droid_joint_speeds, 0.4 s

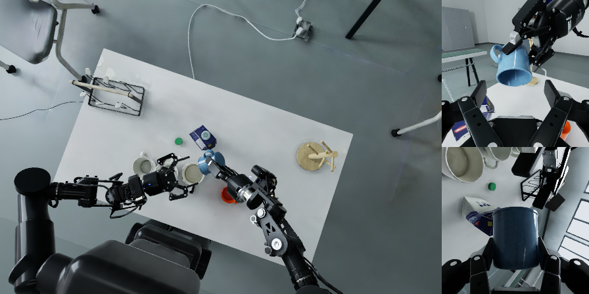R joints 102 -48 -31 98 -11 17 4, 401 -86 262, 35 72 -60, 4 62 78, 60. L joints -42 29 -4 -103 131 23 23, 356 -30 248, 61 -80 1, -80 -61 1, 86. Camera 397 -110 1208, 6 2 -100, 32 -95 0

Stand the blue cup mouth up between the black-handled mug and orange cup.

[0.00, 0.00, 0.00, 0.00, 0.00, 0.00, 0.00, 0.49, -0.15, -0.32, -0.07, 0.31, -0.14, -0.09, -0.06, 0.00]
